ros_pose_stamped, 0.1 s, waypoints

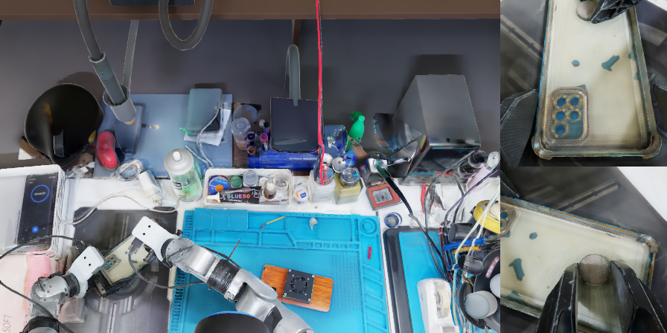R 310 232 14, 38 64 -66, 86 -51 1, 23. L 249 303 16, 52 -59 -61, -75 -66 1, 81. Camera -8 -34 1043, 45 3 -89, 2 -100 -2
right_pose: {position: {x: 0.3100, y: 0.2322, z: 0.0142}, orientation: {x: -0.790, y: -0.455, z: -0.359, w: 0.201}}
right_gripper: {position: 0.0225}
left_pose: {position: {x: 0.2487, y: 0.3026, z: 0.0163}, orientation: {x: 0.820, y: -0.367, z: 0.399, w: 0.182}}
left_gripper: {position: 0.0814}

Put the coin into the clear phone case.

right_pose: {position: {x: 0.3101, y: 0.2319, z: 0.0141}, orientation: {x: -0.791, y: -0.454, z: -0.358, w: 0.203}}
right_gripper: {position: 0.0000}
left_pose: {position: {x: 0.2490, y: 0.3028, z: 0.0197}, orientation: {x: 0.818, y: -0.368, z: 0.403, w: 0.181}}
left_gripper: {position: 0.0822}
